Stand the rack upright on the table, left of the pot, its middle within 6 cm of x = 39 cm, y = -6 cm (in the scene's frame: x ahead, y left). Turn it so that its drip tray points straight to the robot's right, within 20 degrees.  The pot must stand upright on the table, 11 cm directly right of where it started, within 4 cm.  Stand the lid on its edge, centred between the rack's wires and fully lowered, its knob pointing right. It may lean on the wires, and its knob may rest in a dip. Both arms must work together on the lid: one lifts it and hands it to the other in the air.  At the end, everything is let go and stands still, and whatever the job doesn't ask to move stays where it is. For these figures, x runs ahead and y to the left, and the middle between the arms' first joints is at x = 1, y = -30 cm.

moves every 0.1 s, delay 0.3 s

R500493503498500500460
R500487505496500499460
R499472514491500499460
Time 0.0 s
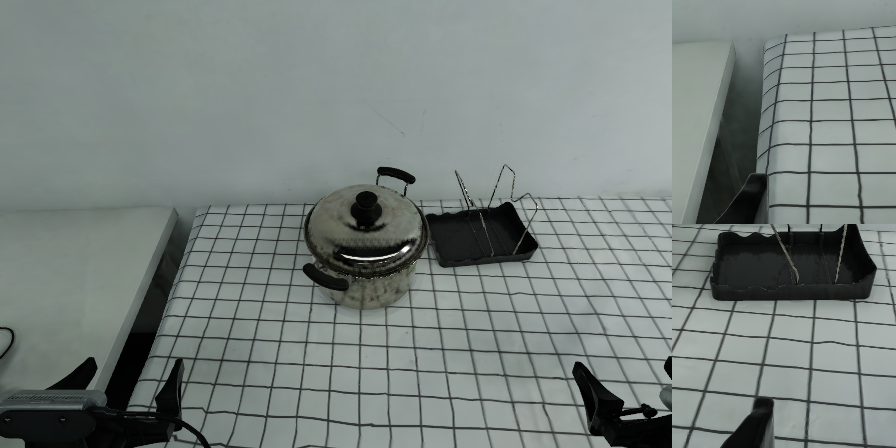C547 R585614291498534594600496503101 L433611291495532595599512501101

R499459523489500498478
R500454536487500498491
R500457544485500498500
R501470545485499498500
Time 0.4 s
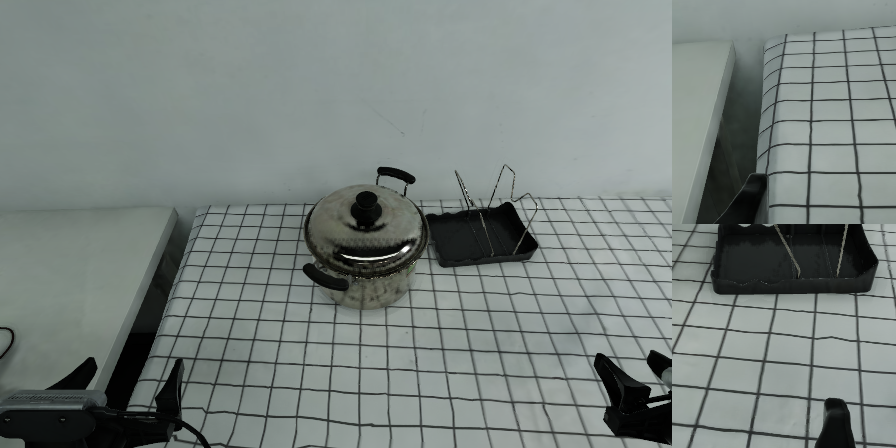C547 R585609293498541591600496504051 L433611291495532595599512501101

R501481543487499499500
R502488540488499500500
R503494540489499500500
R504497542490499500500
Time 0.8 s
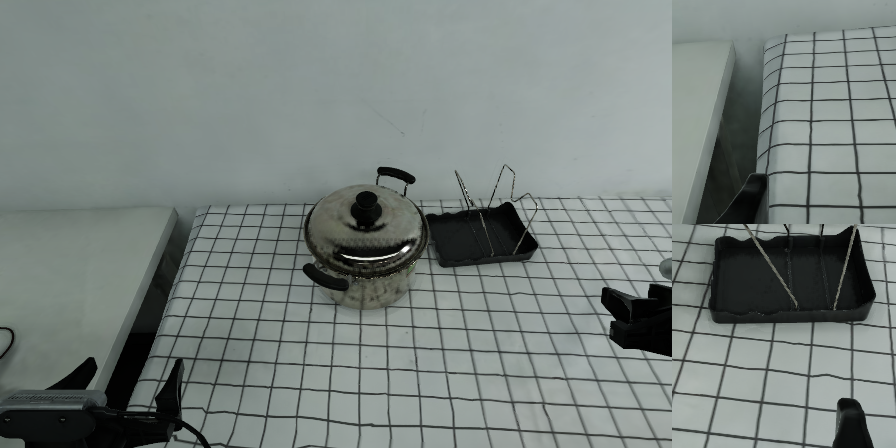C547 R584595307499554584600495505046 L433611291495532595599512501101

R503500542490499500500
R504504542490499501500
R506508542491499501500
R506510540491499501500
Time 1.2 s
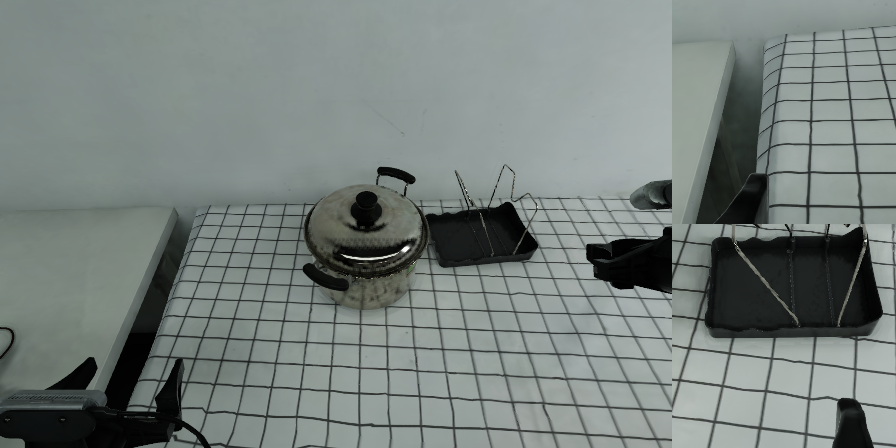C547 R585592320497564577600496506046 L433611291495532595599512501101

R504507527494499500500
R504508522495499500500
R505509521495499501500
R505510522495500501500
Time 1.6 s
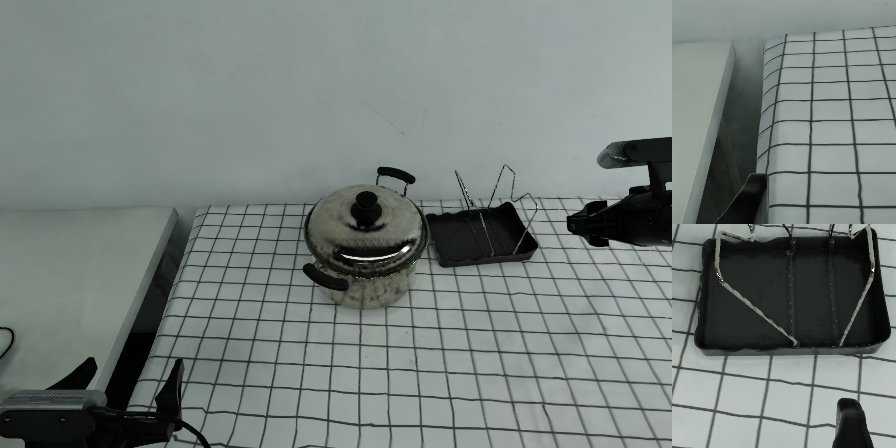C547 R586594334496571570600498508046 L433611291495532595599512501101

R504509519496500501500
R504507515497500500500
R504506512497500500500
R504505510
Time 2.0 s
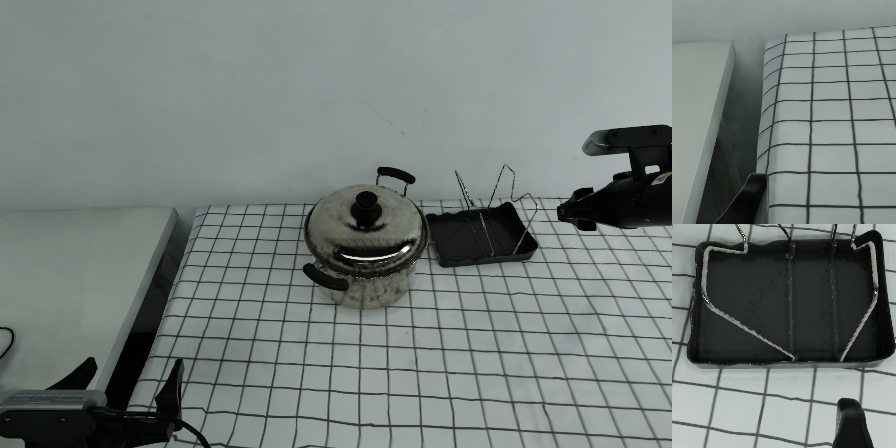C547 R587597341495574567600499508046 L433611291495532595599512501101

R504505509497500500500
R504505508
R504505508497499501500
R504505508
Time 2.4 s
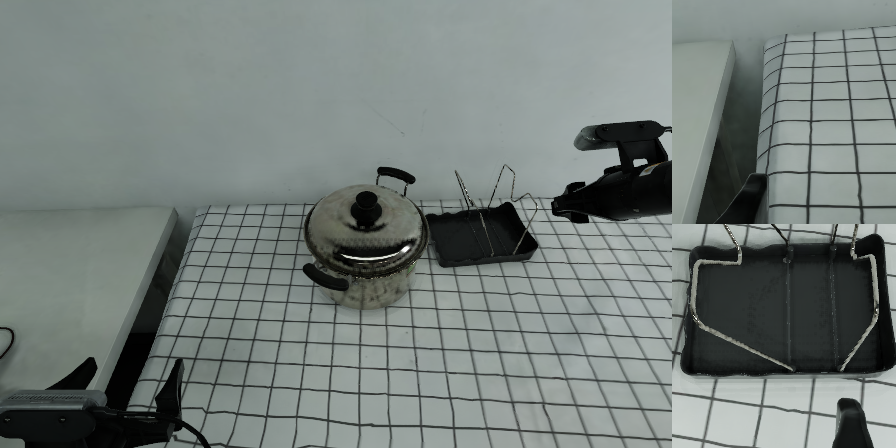C547 R587599345495576565600500509046 L433611291495532595599512501101

R503504505
R502503503
R502502501
R502501501
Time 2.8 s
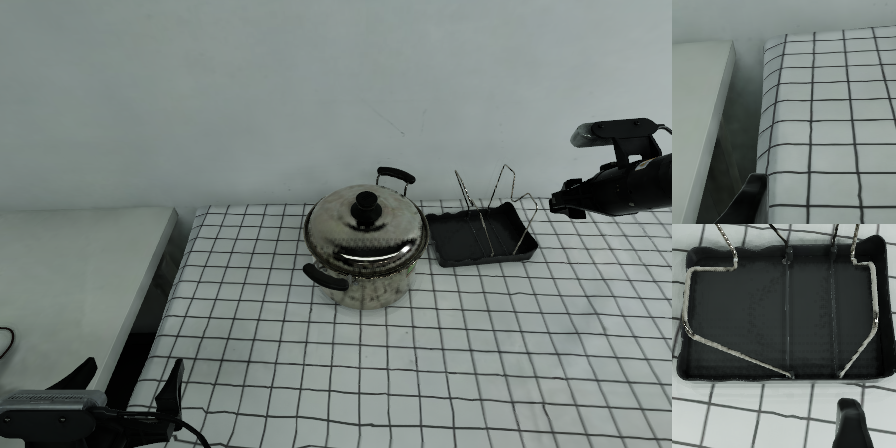C547 R588600347494577563600501509046 L433611291495532595599512501101

R502501501
R502501501
R502501501
hold
hold
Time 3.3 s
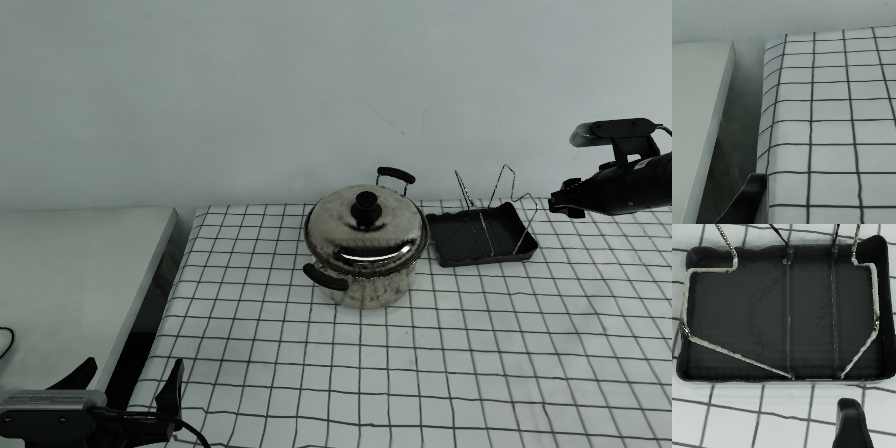C547 R588600348493577563600501509046 L433611291495532595599512501101

hold
hold
R500506506500500500493
R499512512500500500493
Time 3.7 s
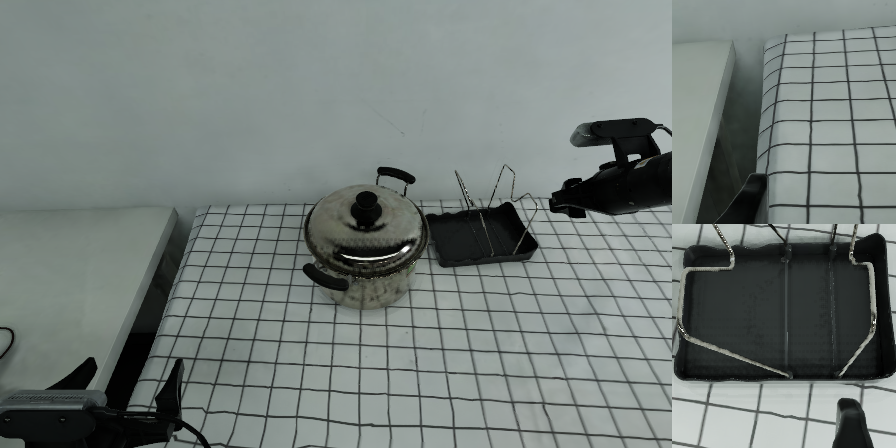C547 R588600348493578563600501509046 L433611291495532595599512501101

R499520520500500499491
R498522524501500499494
R498520524
R497511517
R497508514
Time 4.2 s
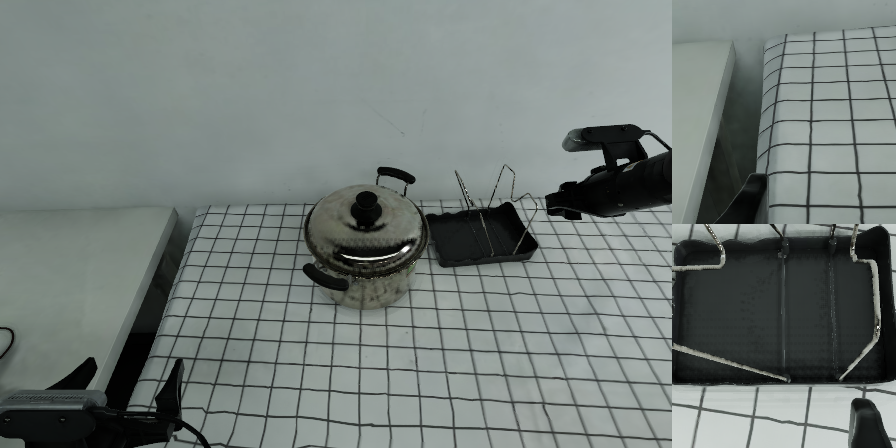C547 R589605351493579561600501509035 L433611291495532595599512501101

R496507513503500500500
R496508513
R497507512
R497505511
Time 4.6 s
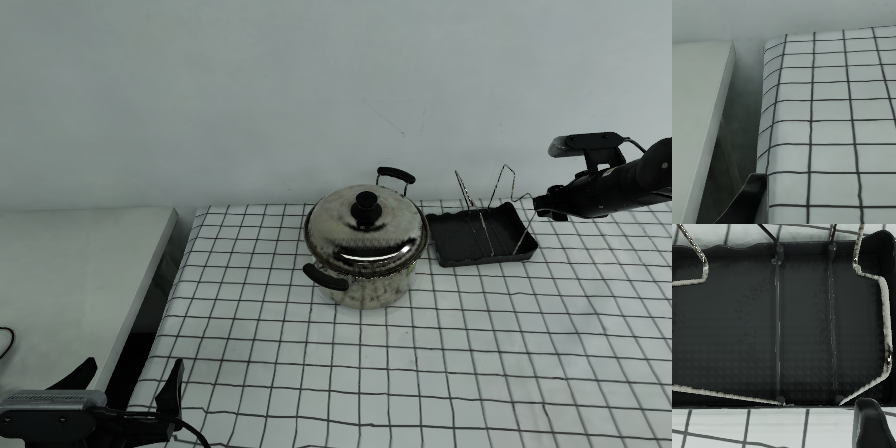C547 R589611356494579561600501509034 L433611291495532595599512501101

R497502508
R497501508
R496502508
R496503508
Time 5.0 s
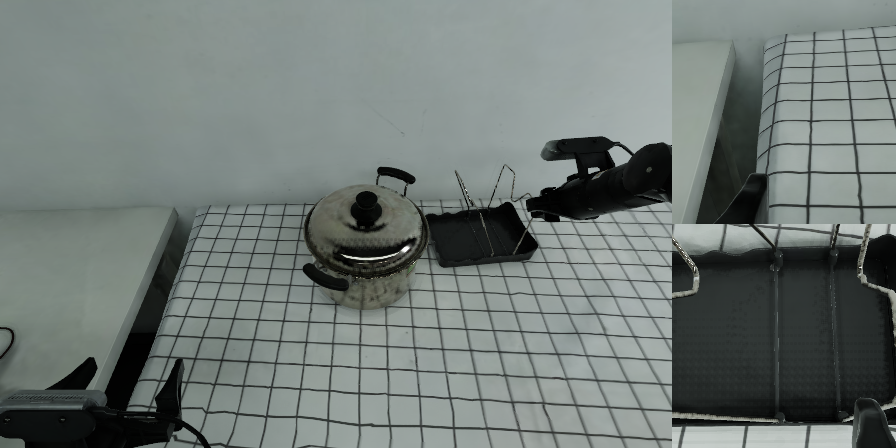C547 R589615359494579561600501508034 L433611291495532595599512501101

R497503507
R497501506
R497498505
R497497504
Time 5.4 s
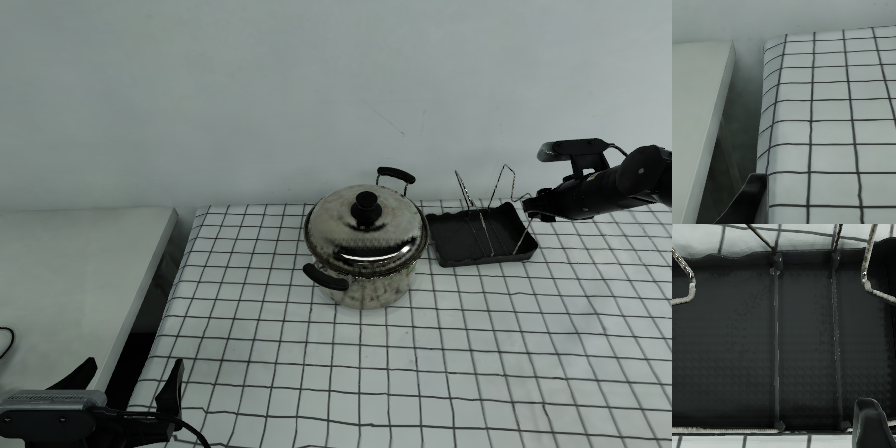C547 R589616360494579561600501508034 L433611291495532595599512501101

R497497503
R497497503
R497497503
R498498502
R499498501
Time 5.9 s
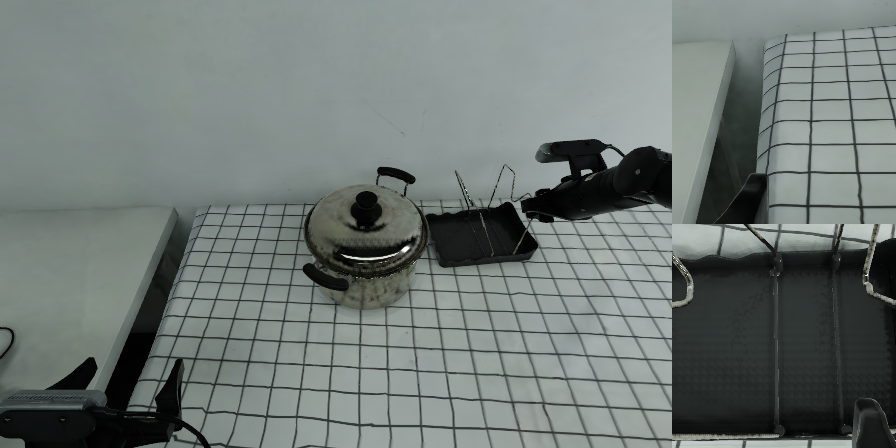C547 R588617361494579561600501508034 L433611291495532595599512501101

hold
hold
hold
R500500500500500500467
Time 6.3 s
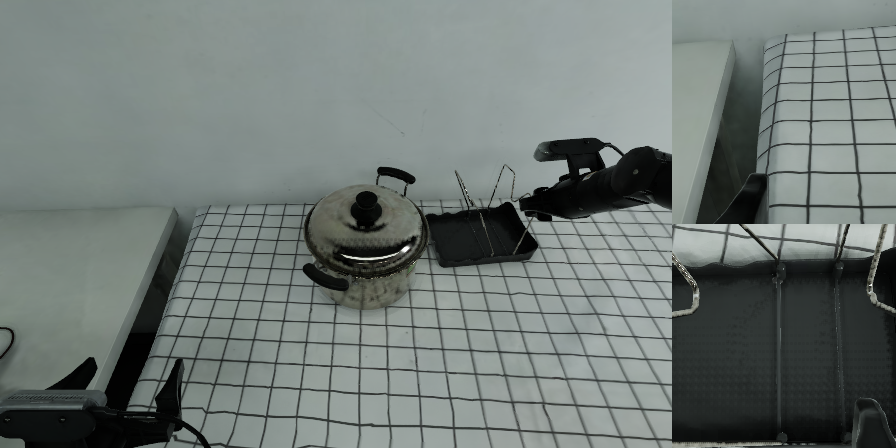C547 R588616361494578562600501509034 L433611291495532595599512501101

R500500500500500500467
R500500500500500500482
hold
hold
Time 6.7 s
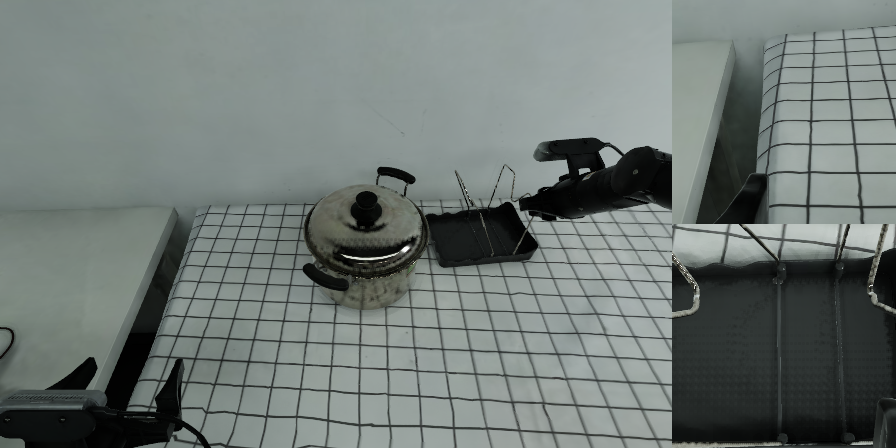C547 R588616361494578562600501509011 L433611291495532595599512501101

hold
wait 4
R500495499 L502499500498502501471
R500491498 L504499500497503502471
R501481494500499500498 L509497500492507505460
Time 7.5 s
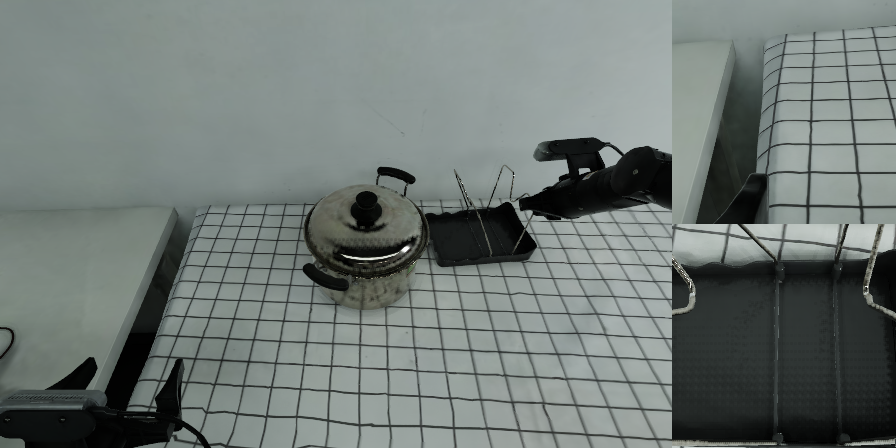C547 R588616361494578562600501509003 L433611291495532595599512501101

R502471490500498499498 L513495500489510507472
R508468480501493499498 L517493501487513510486
R514469472502490499498 L519493501486514510500
R516477464503485498498 L520493502487515509500
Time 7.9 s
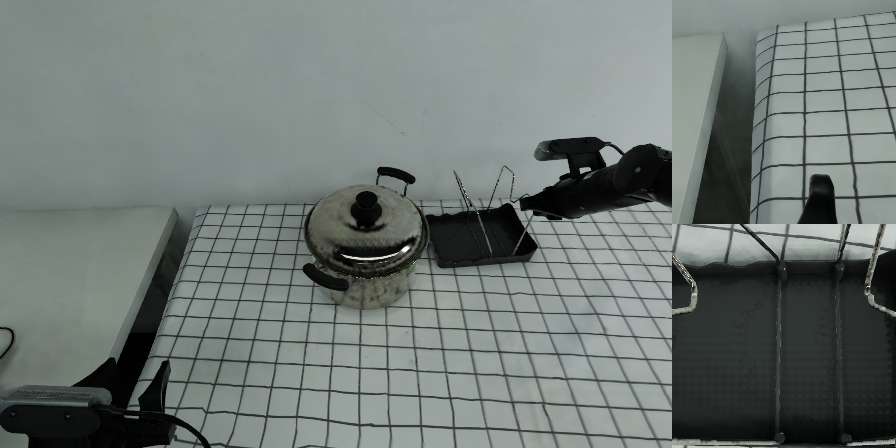C547 R587615360493579561600502510003 L435611291498537593599516496053

R512487458502483499498 L521493502488515508500
R508493463501484499498 L517494502490512505500
R502494463501484500498 L517495502491512505500
R497493460502483500498 L518494502491513505500
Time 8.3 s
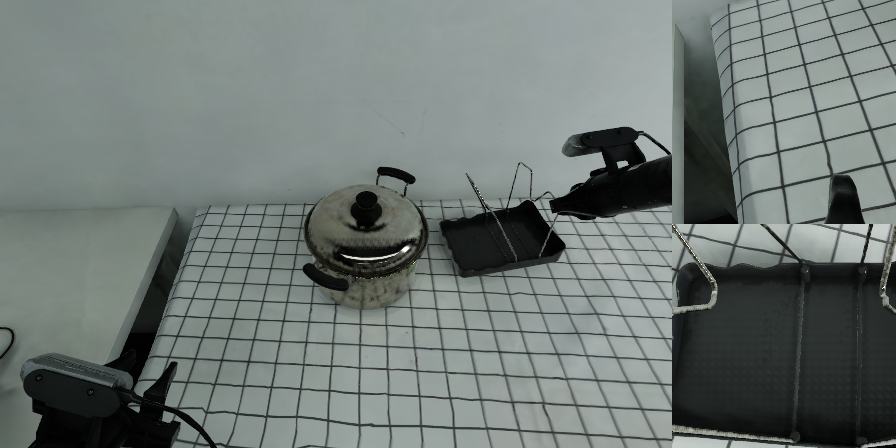C547 R592607351487579561598499522003 L439608291507550586594526477046

R495493465502485500498 L517494502492512505500
R489494464501484500498 L518494502492513505500
R484494462501484500498 L519494503492514505500
R484495465501485501498 L516495503493513504500
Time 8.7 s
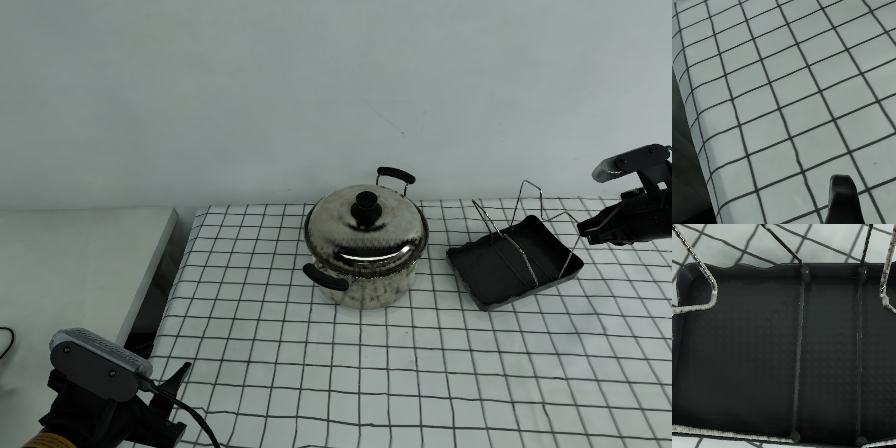C547 R593606339477578558592498539003 L444607291515559579588529462046

R479496466501484501498 L517494503493514504500
R475496466501484501498 L519494503493515503500
R474495467501485501498 L519494503494515502500
R470495468501485501498 L520494503494515502500
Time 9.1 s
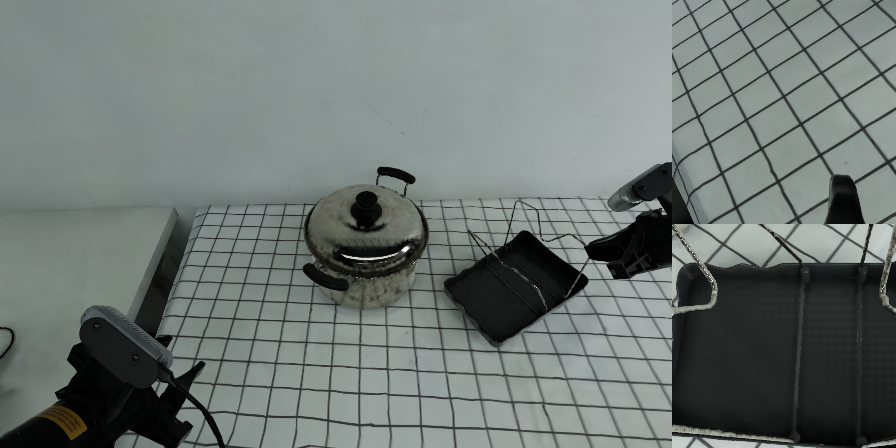C547 R590605328469578554584496555003 L449605292522567571579531447046

R466496468500484502498 L520494503494515502500
R466496470500485502498 L519493504494514502500
R462497470500484502498 L520493503495515501500
R460497471501483502498 L521494503495516501500
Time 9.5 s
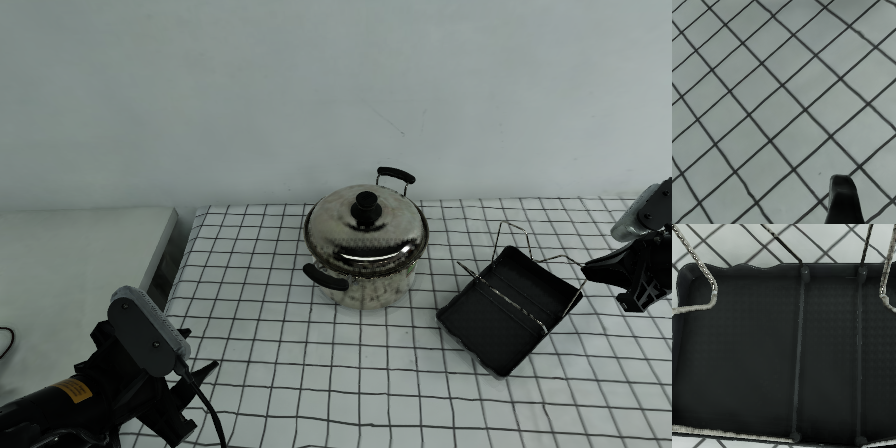C547 R583604318462578550574493567003 L454603293529572563568530433046

R461497473500484501498 L521494503495516501500
R459497474500483501498 L522494503495516500500
R458498476500484501498 L523494503495516500500
R460499477499485501498 L523494503496516500500
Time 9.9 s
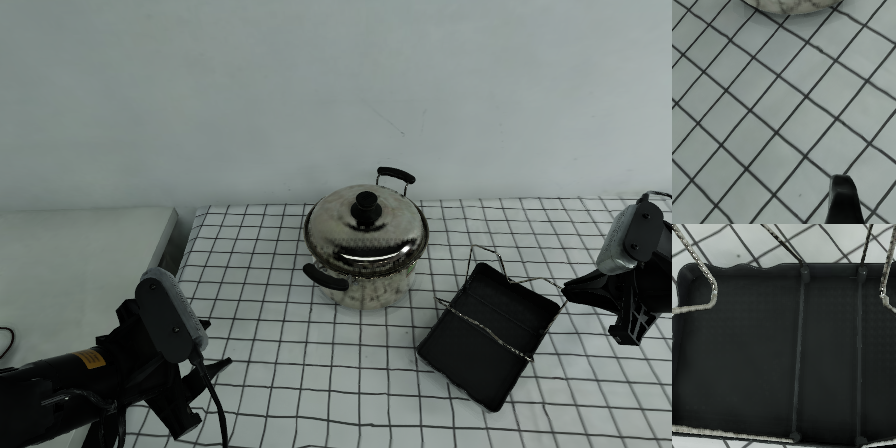C547 R572603310454578543561492579003 L459601294536577553555528421046

R460499479499485501498 L523494503496517499500
R459499482500485501498 L523494503496517499500
R462498486501487501498 L522494503497516499500
R461498490501487501498 L524494502497517498500
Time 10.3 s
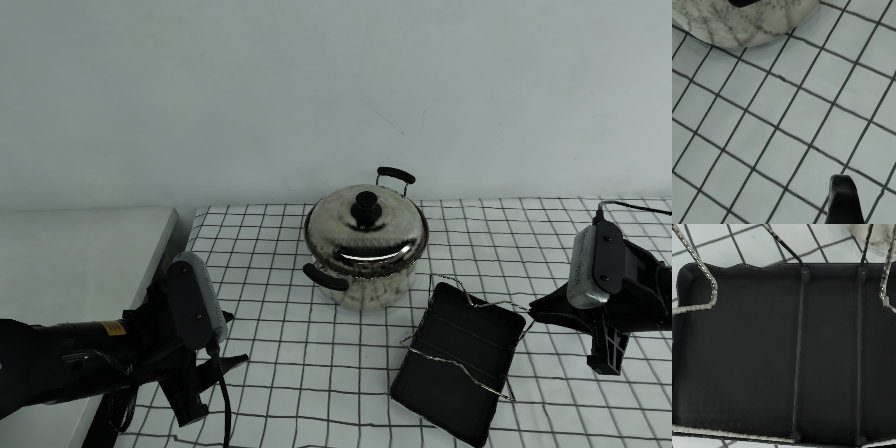C547 R558602303446578533543491590003 L465599296543580543540526412046

R462498494500486500498 L524494503497517497500
R465497497500487500498 L523495502497516497500
R470496501501489501498 L521495502497515497500
R475497502501491501498 L518495501498512497500
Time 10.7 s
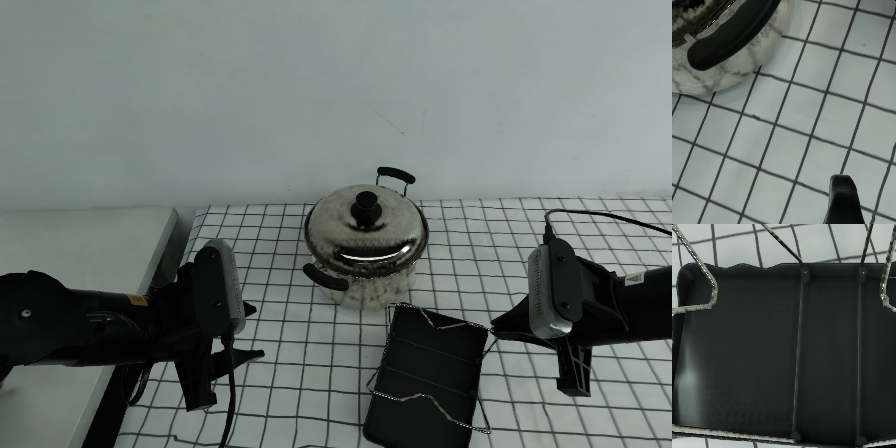C547 R545602298441577524526490596003 L471598297549581532524523406046

R479497503501492501498 L515496501498510497500
R481496503501494501498 L513497501498509498500
R484496503501495501498 L512496500498508498500
R487496503500496501498 L511497500498506498500
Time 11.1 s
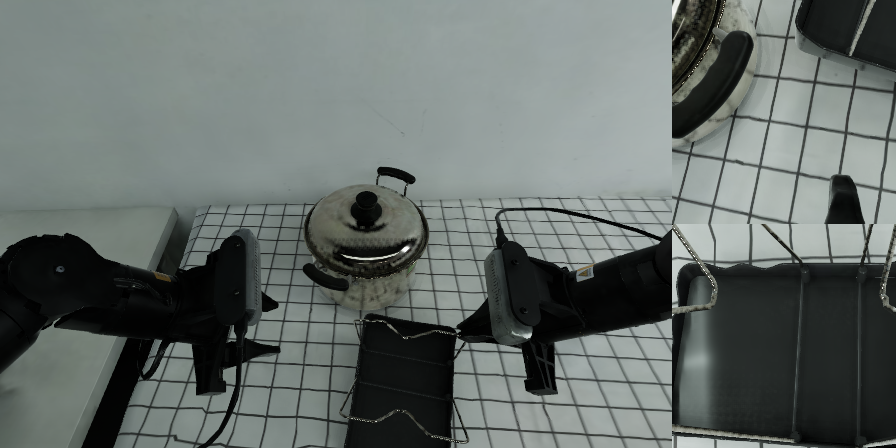C547 R536602298439578516513490599003 L476597299554581522510521403046

R489497503500496501498 L510497500498505498500
R489497503500496501498 L510498500498505498500
R488497502500496502498 L510497500498506498500
R489496501500496502498 L509497500498505498500
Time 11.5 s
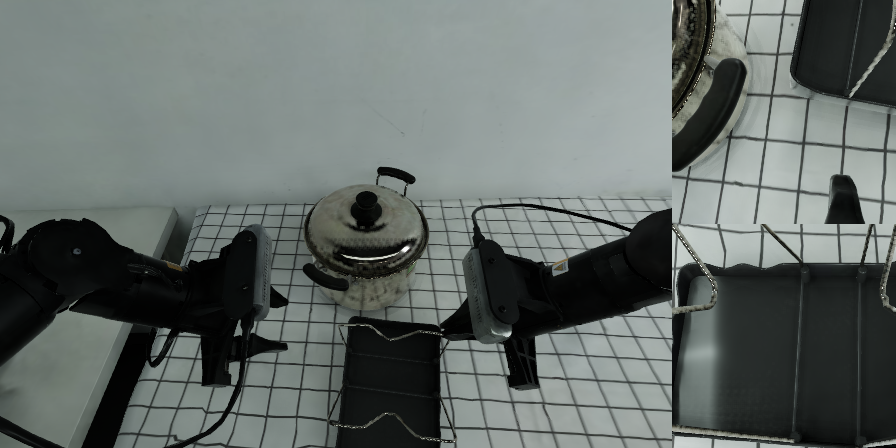C547 R531602299438578512507489599003 L478597300556581518503520402046

R492496501500497502498 L507498499498504498500
R494496501 L506498499498502498500
R496496500 L505498499498501498500
R496496500 L505498499498501498500
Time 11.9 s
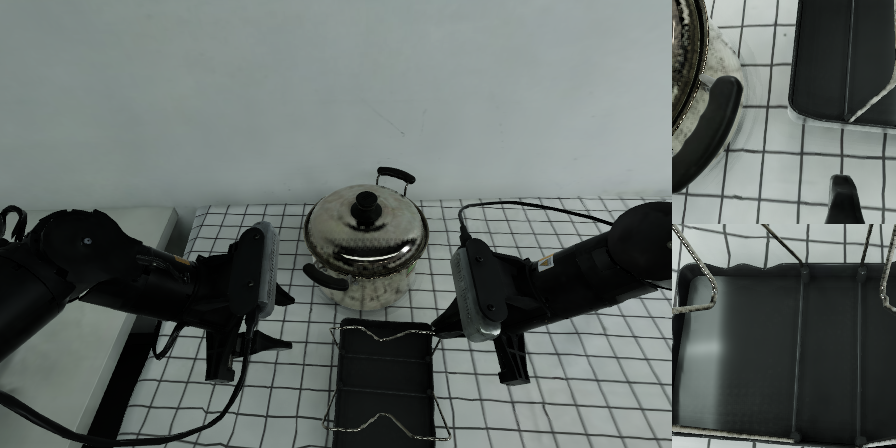C547 R529602299438578510502489599003 L480597300557581516499520402046

R496496500 L505498500498501498500
R496496500 L504499500
R497497499 L502500500
R498499499
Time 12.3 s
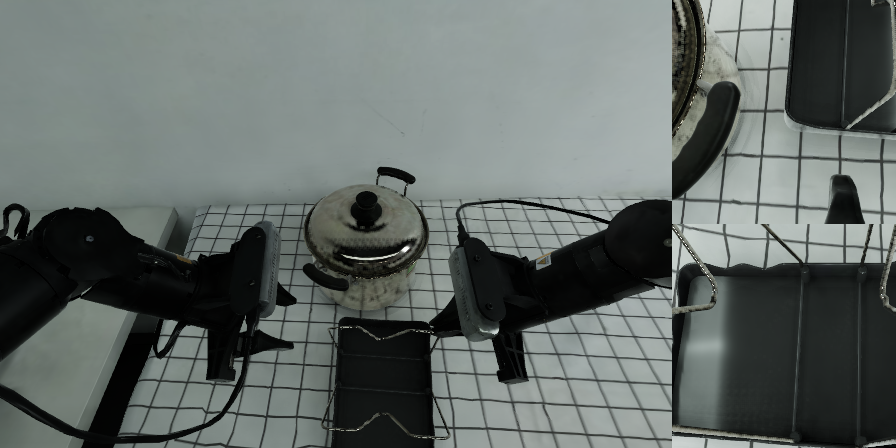C547 R528602300438578510501488599003 L480596300558580514498519402046

hold
hold
hold
hold
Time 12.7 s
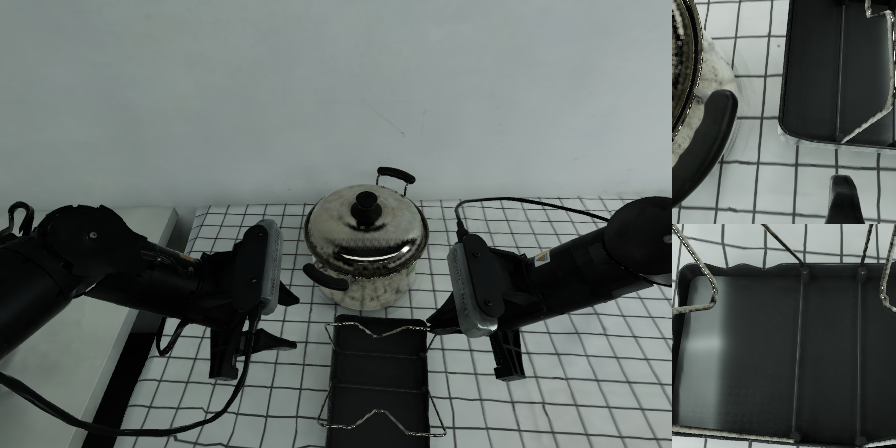C547 R528601300437577510502489599003 L481596300559580513498518402046

L508502500501500500491
L516505500501500500491
L520508501500500500495
L517511505
L513511505
L510510504
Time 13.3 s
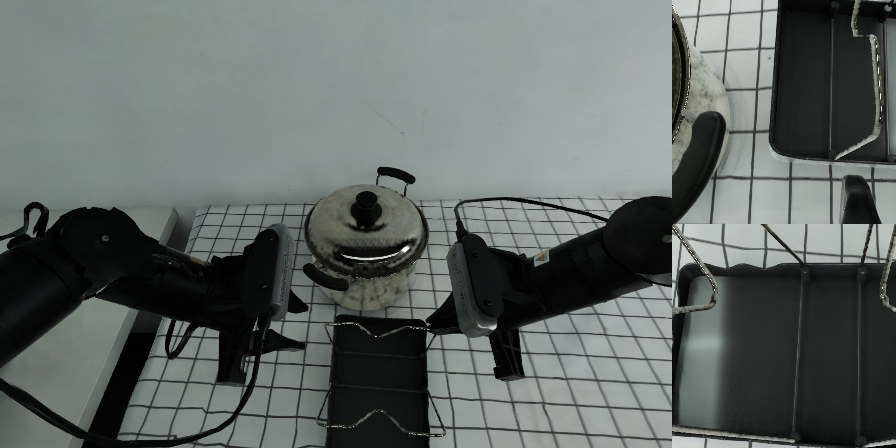C547 R527601300437577510502489599003 L485597299559580511495518402038

L507509503
L505509502
L504509502
L503510502
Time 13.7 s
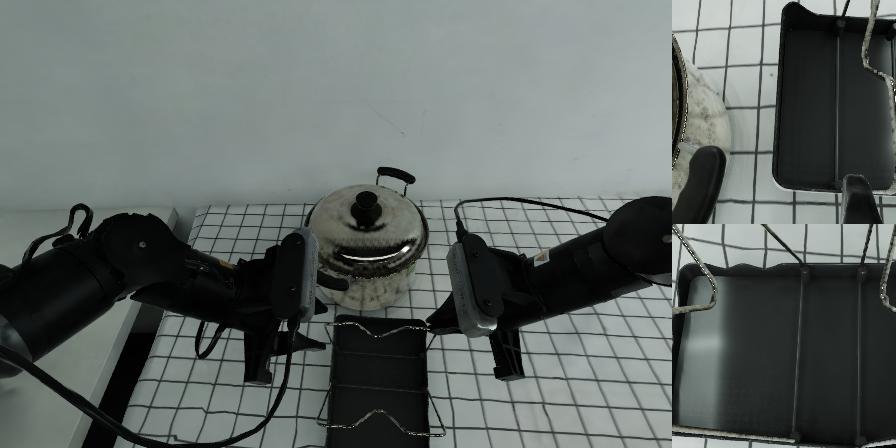C547 R527601300437577510502489599003 L490599300559580512494518402037

L504510502
L503509502
L501507502500498500489
L500505502500498500489
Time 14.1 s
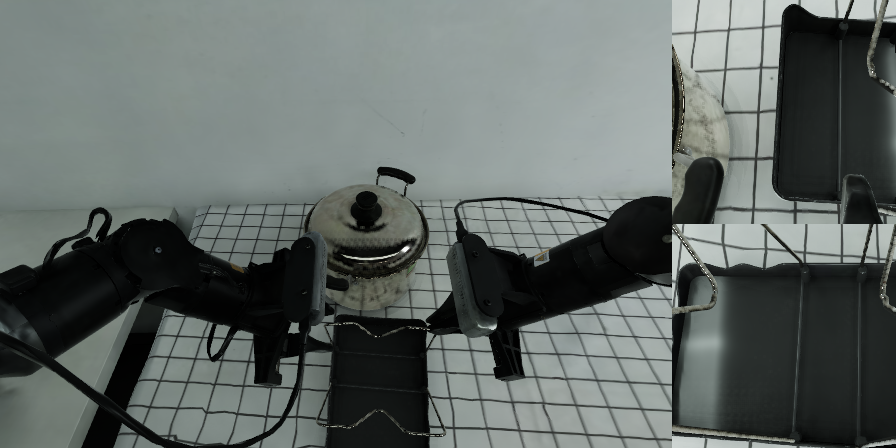C547 R527601300437577510502489599003 L492601300559580512494518402037

L499504501500498500494
L499504501
L498504501
L498503500
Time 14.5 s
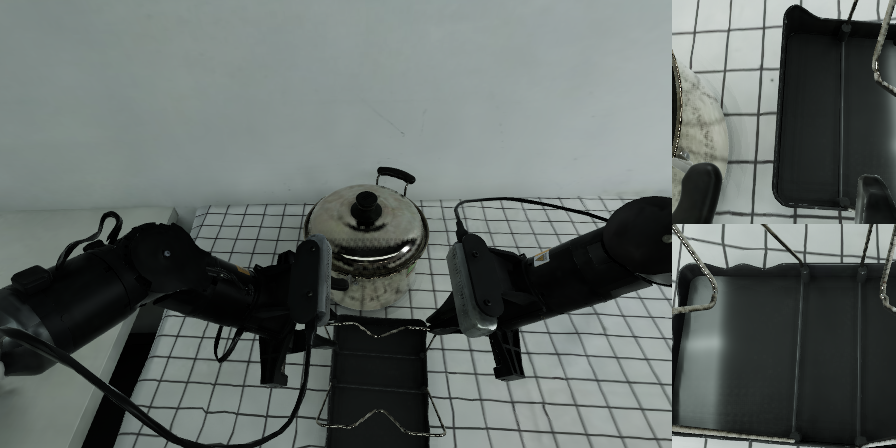C547 R527601300437577510502489599003 L492602300559580512495518402027

L499503500501499501474
L499501500501499500474
L499500500500499500489
hold
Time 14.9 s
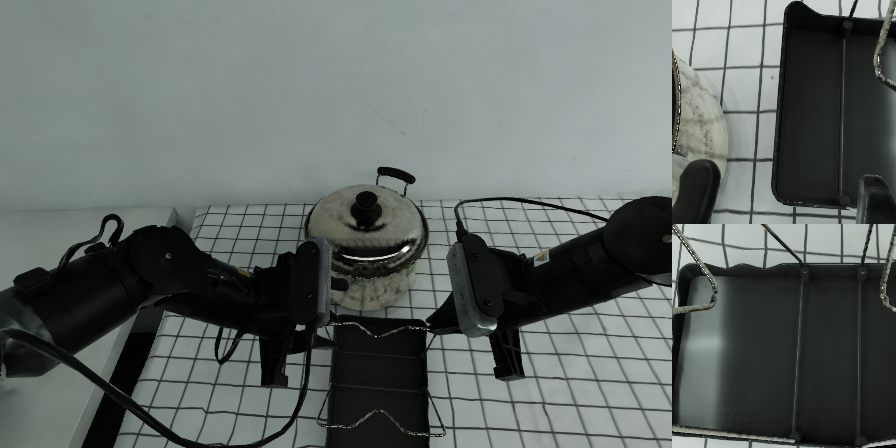C547 R527601300437577510502489599003 L492603300559580512496518402019

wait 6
R501499500500501500531
R501499500500501500531
R501500500500501500521
L502497501
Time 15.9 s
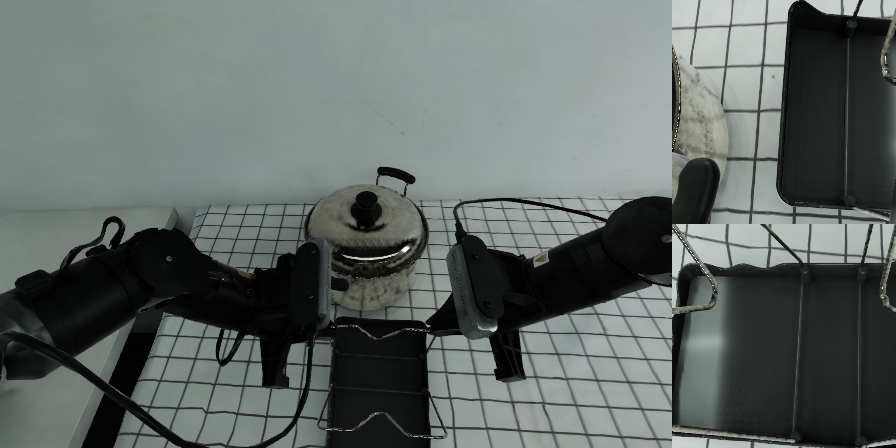C547 R527601300437577509501489599007 L492603300559580513497518402002

R501501499 L502496501
R501502499 L502497501
R501502500 L502497501
R507497499500500499505 L502497501
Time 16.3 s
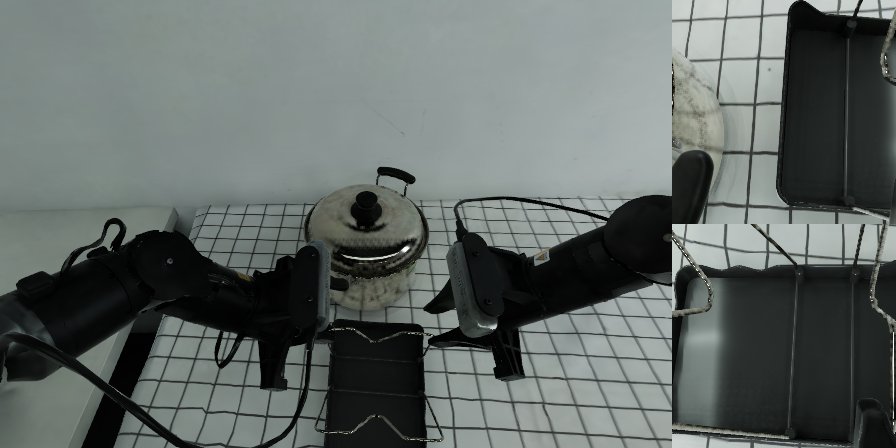C547 R527601300436576509502489599033 L492604300558581512496518402003

R512493498500500499505 L502497501
R518487501499502498535 L501497501
R523482506498505497533 L501498501
R517484517496511495524
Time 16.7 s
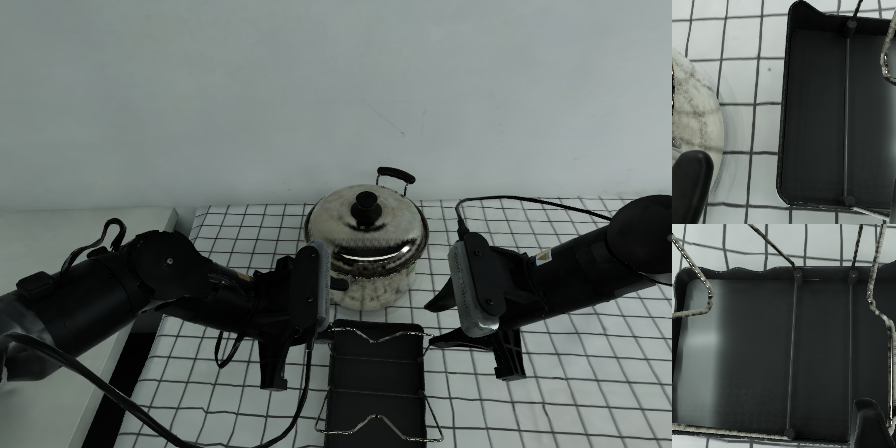C547 R528600300436576510502488599036 L492604300558581512496518402003

R511488525495515494508
R504493533494519494500
R500498538494522494500
R497499540495523495500
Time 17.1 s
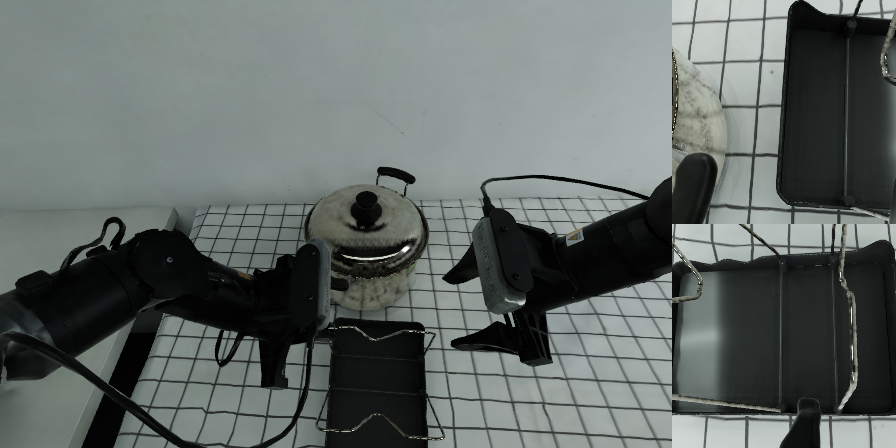C547 R533594302439578513509490599073 L492604300558580513497518402003

R494498542496524496500
R492496544498524497500
R491495544499524498500
R489494544500524500500
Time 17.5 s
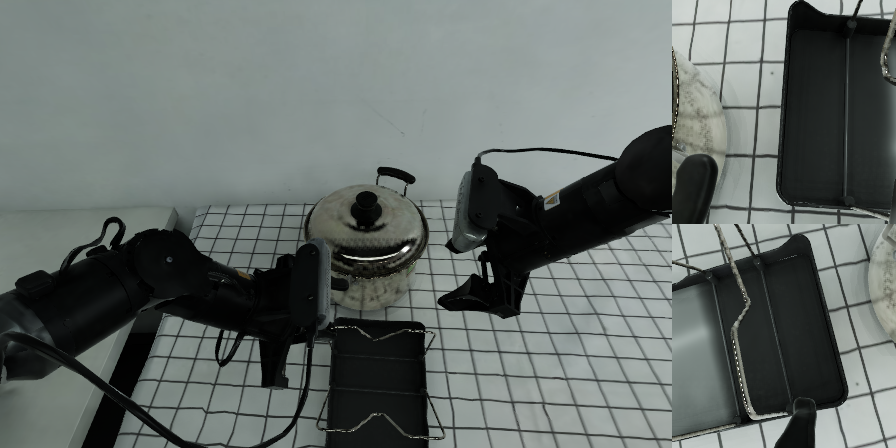C547 R533592313447582522532496595075 L492604300559580513497518402003

R488493544501524501500
R487493542502523502500
R487493537502520503500
R490495530503516503500
